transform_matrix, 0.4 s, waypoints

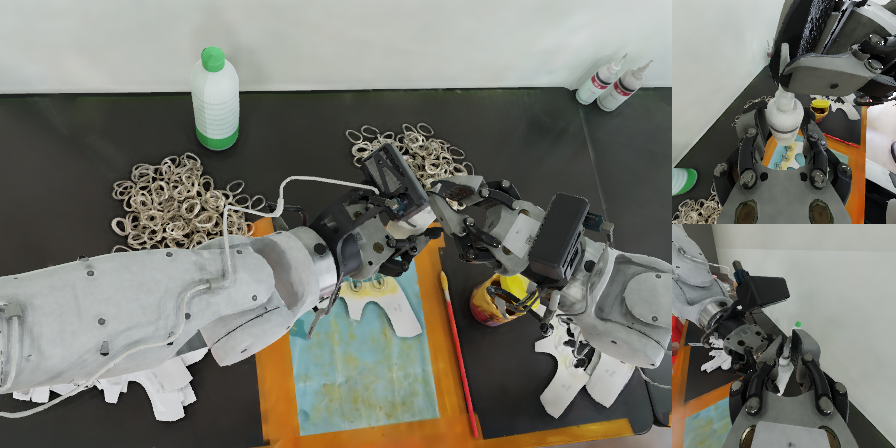R 381 -2 342, 48 87 12, 85 -49 17, 10. L 386 -6 265, 46 -84 -28, -88 -48 0, 42. Camera 149 193 885, 33 -16 -93, -4 -99 15
right matrix: -0.208 0.853 0.478 0.381 -0.021 -0.492 0.870 -0.002 0.978 0.171 0.120 0.342; gripper: 0.010
left matrix: 0.141 -0.876 0.461 0.386 -0.246 -0.482 -0.841 -0.006 0.959 0.005 -0.283 0.265; gripper: 0.042

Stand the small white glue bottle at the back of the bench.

right matrix: -0.208 0.846 0.490 0.383 -0.019 -0.504 0.863 -0.002 0.978 0.171 0.121 0.342; gripper: 0.000
left matrix: 0.143 -0.870 0.472 0.388 -0.245 -0.494 -0.835 -0.006 0.959 0.004 -0.283 0.265; gripper: 0.022
